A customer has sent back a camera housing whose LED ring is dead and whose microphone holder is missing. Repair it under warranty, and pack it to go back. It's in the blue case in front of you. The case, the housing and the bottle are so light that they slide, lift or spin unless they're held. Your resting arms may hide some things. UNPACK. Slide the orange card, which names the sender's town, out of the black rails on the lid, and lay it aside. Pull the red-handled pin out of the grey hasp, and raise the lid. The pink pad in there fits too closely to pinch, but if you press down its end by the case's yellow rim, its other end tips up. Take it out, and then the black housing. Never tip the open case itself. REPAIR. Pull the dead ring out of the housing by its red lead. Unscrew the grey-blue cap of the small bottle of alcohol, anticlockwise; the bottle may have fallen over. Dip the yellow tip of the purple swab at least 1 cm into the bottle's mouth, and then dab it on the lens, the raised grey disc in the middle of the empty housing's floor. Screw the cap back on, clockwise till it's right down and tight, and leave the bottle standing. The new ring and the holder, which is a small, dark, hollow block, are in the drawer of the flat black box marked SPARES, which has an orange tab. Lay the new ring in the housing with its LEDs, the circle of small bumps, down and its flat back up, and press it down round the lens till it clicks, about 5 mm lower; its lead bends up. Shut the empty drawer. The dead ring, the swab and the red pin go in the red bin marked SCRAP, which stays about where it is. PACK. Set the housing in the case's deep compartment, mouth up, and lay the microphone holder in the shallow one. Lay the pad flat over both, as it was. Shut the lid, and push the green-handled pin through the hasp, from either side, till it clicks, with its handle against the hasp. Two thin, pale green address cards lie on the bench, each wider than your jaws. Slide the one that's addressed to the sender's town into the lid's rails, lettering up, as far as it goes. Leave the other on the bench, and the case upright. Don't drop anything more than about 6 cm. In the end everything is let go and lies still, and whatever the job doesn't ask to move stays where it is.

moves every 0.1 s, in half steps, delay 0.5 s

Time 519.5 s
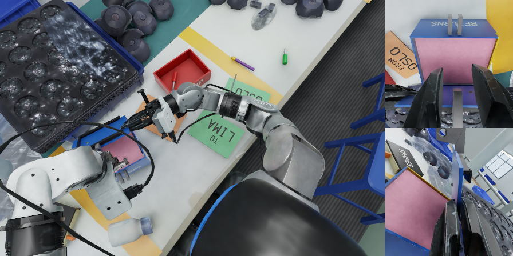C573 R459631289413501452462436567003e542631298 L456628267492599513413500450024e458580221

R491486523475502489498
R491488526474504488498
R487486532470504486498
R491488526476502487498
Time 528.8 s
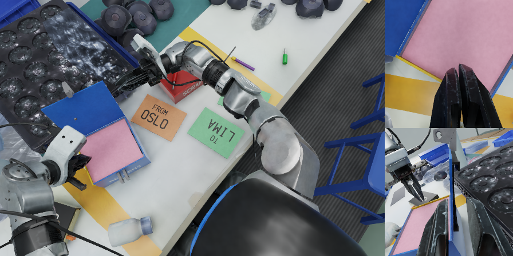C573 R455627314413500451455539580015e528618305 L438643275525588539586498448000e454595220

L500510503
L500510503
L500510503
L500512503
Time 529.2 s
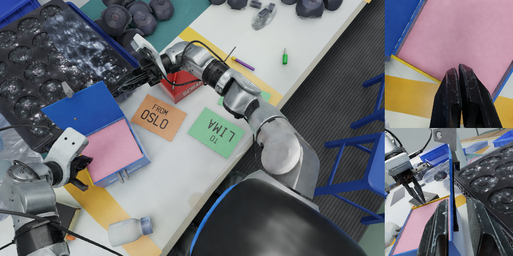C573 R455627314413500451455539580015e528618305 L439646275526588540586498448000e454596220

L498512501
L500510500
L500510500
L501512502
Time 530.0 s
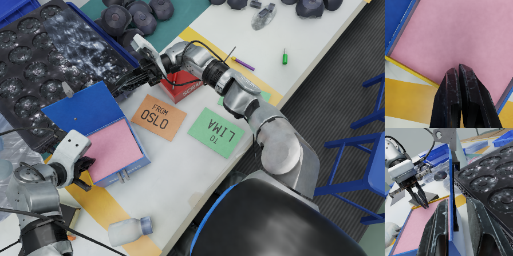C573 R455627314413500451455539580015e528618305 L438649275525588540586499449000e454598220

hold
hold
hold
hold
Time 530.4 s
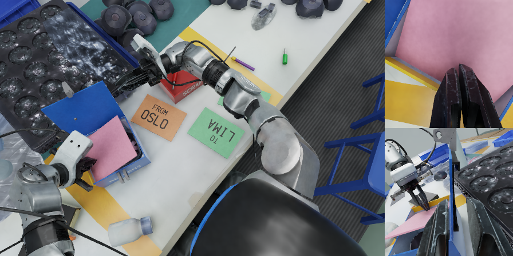C573 R455627314413500451455539580015e528618305 L439651275526588540586499448000e454599220

hold
hold
hold
R500502500504500499500e503500500
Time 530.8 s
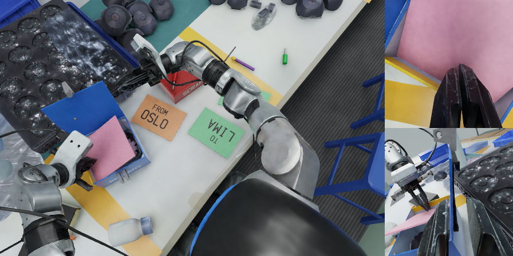C573 R455627314413500451455539580015e528618305 L438651275525588540586499448000e454599220

R502506499512500498500e506502500
R503514495524498498500e508504501
R504520492539496496500e514506501
R505524490551496496500e517506501
R505528488561494498500e521508500
R508526485571490500500e524510501
R509522482579486504500e527508501
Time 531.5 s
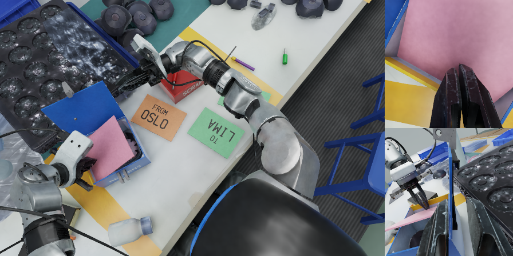C573 R455628314413503451456537582015e529619305 L439651275525588540585499448000e454599220

R510518481585484507500e530508501
R512510477587482513500e531508500
R513506468590478516500e533510498
R513498460589474521500e533508498
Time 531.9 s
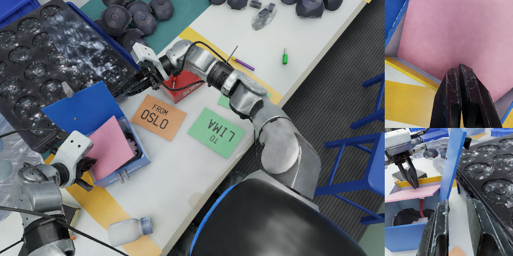C573 R457633312415522452453507588015e533620306 L439651275525588540585499448000e454599220

R514492454589470524500e533506498
R516490447584466525500e531504497
R519488439579464525500e529502497
R522490437572462526500e529502497
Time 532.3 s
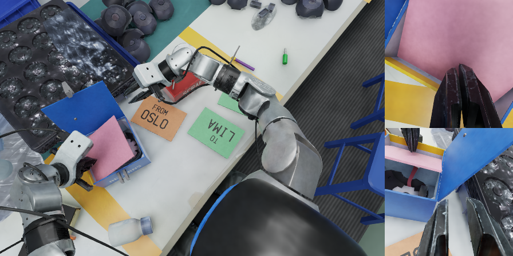C573 R460637308418541460445463574015e539622305 L439651275525588540585499448000e454599220

R524490435565462527500e527502495
R523494438556464523500e525502495
R526496444548468520500e523500496
R524498454538474517500e519500497
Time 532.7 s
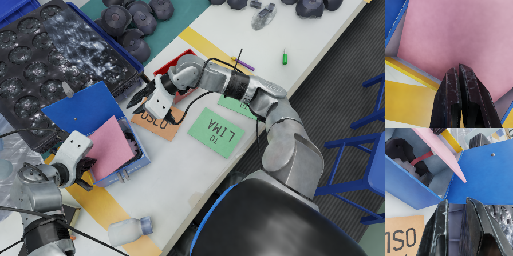C573 R463636300419548467442426534015e545622305 L439651275525588540585499448000e454599220

R519500463529480512500e516500497
R510500478518488509500e509502498
R505500490508494504500e504502499
R502504499
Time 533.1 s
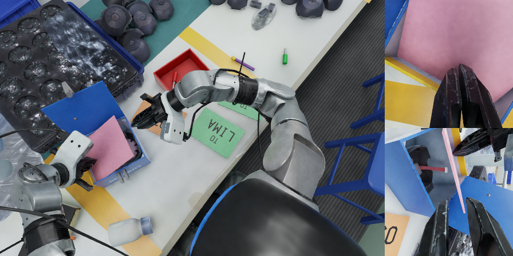C573 R467635289419549466451413493015e549622305 L439651275525588540585499448000e454599220

hold
hold
hold
hold
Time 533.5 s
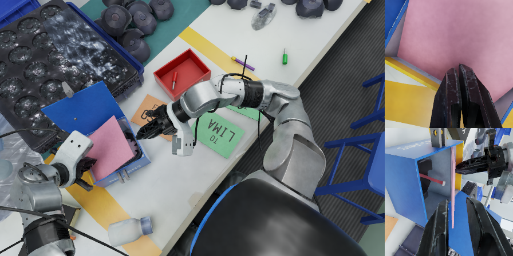C573 R470634284420548465457413477015e551622304 L439651275525588540585499448000e454599220

hold
hold
hold
hold
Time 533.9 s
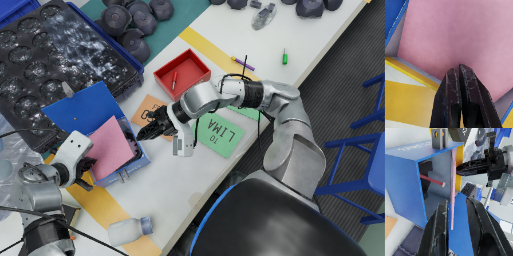C573 R470634284420548465458413476015e551622304 L439651275525588540585499448000e454599220

R492504496501502502514
R484508493500502500514
R481512493500500500508
R481514493
R484514493
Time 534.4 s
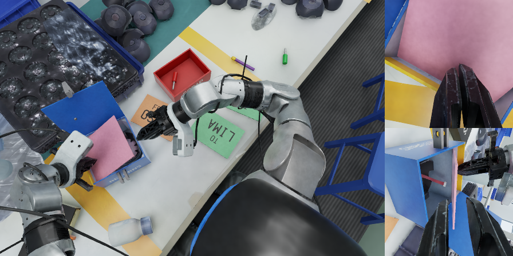C573 R470635284420549465457413476015e550623304 L439651275525588540585499448000e454599220

R484512490
R485510492
R486510493
R488508495
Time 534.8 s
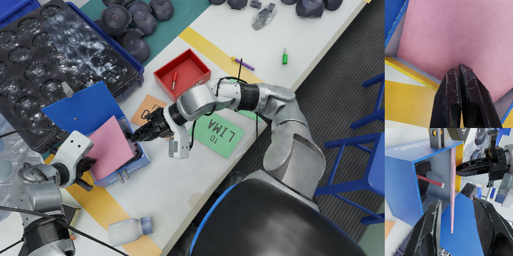C573 R467636283419548465458412477029e548624304 L439651275525588540585499448000e454599220

R489508493
R489506493
R489504493
R490504495
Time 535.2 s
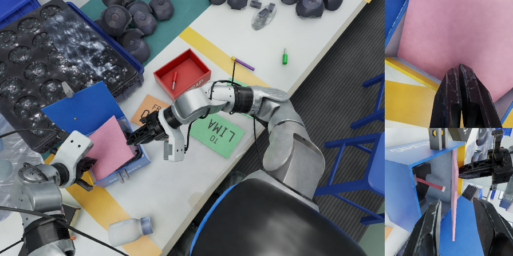C573 R465638282420548465458412477029e546625303 L439651275525588540585499448000e454599220

R490504495
R490504495
R489504493
R489504493
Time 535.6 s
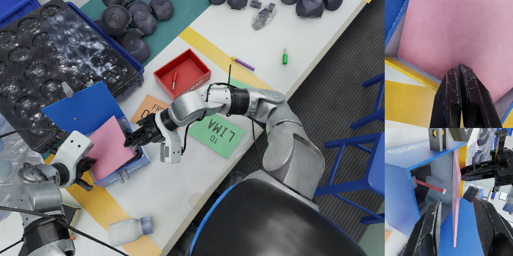C573 R463639281420548465458412477029e544626302 L439651275525588540585499448000e454599220

R491504492
R492504494
R493502495
R492502494
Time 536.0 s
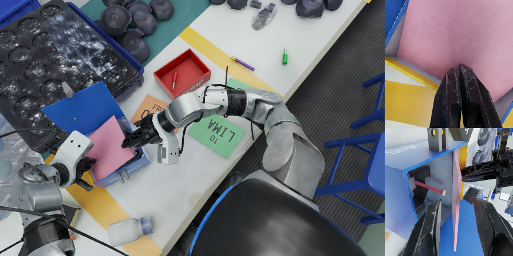C573 R461640280420548465458413477029e543627302 L439651275525588540585499448000e454599220

R493500495500500500470
R496500495500500500470
R497500497501500502484
R499500496
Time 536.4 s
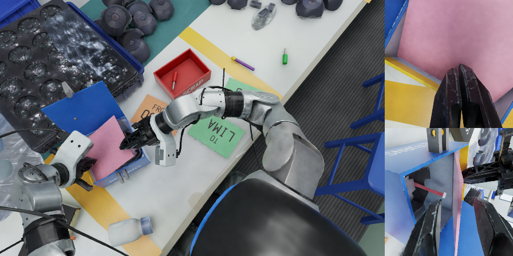C573 R460641280420548465457413477029e541627302 L439651275525588540585499448000e454599220

R499500496
hold
hold
hold
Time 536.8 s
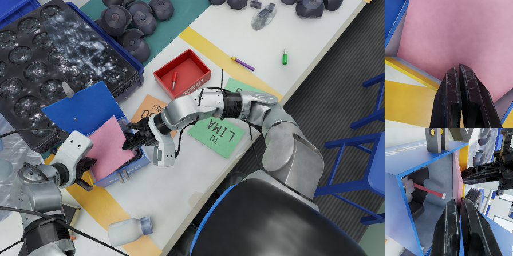C573 R459641280419548466457412477002e541628302 L438651275525588540585499448000e454599220

hold
hold
R504494499 L496490495
R508490504 L492478494
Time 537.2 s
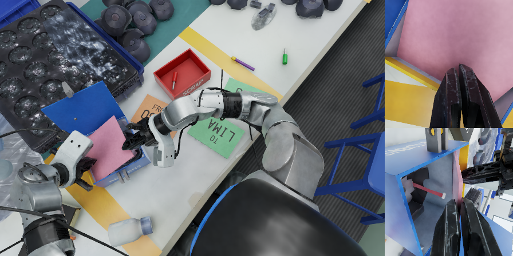C573 R459641280419548466458412477002e541628301 L438651275525588540585499448000e454599220

R512488505 L488470492
R513488510 L484464493
R512486511 L481464493
R511486509 L481464493
R512486508 L479464491
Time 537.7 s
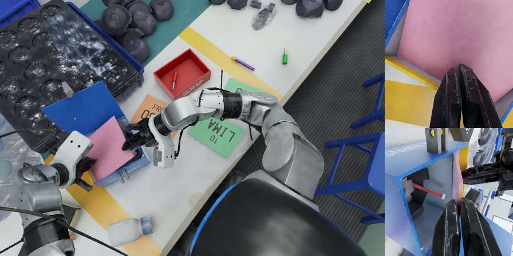C573 R460641279419548466458413476002e541627302 L438651275526588540585498448000e454599220

R511488509 L484468493
R506480508 L484474485500498503515
R504472505 L486480475500498503515
R501466504 L487480469501500502510
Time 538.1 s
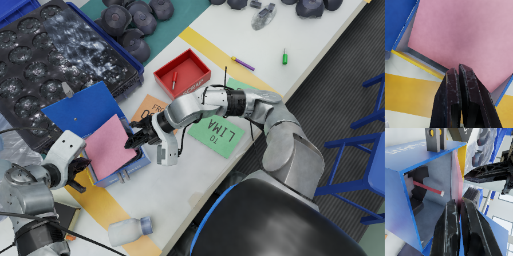C573 R461639280419548465458412476003e543626302 L436645274526588540585498448000e454597220

R500462503 L492482472
R501464504 L492482472
R500464506 L492482472
R500464506 L492482472
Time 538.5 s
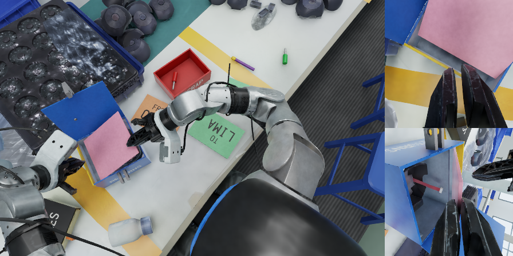C573 R463636281420548465458413476003e544625303 L434641271525588540586499449014e454595219

R500468506 L493482477
R501480507 L495484478500502503516
R501490507 L494484481500502503516
R499494508 L494486481501500502508
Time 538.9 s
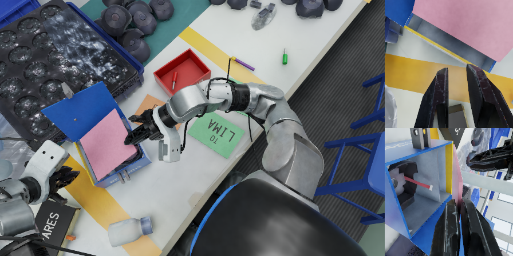C573 R463631280420548465458412476003e543624304 L432640266526588540586498449014e454594215

R499496508 L496486483
R499496508 L494488484
R499496508 L497488487
R500498506 L495488488e503484495
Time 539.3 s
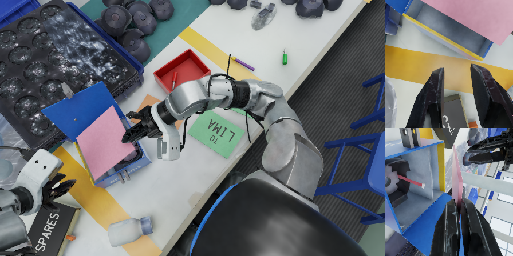C573 R463627280420548465458412476003e542622305 L431637261525588540586499449029e453592211

R498500504 L494488487e503484495
L497492490
L497494490
L495490491
